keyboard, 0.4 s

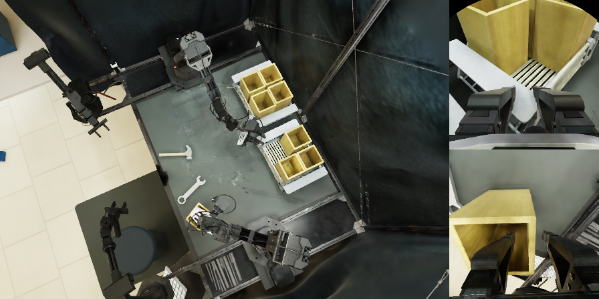R -73 1319 2, -1 100 1, 79 1 -61, 39. L 179 1329 380, 83 44 -35, -39 0 -92, 20. Camera 1426, 0 97 24, 100 0 0

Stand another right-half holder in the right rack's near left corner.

R> r1 L> x1
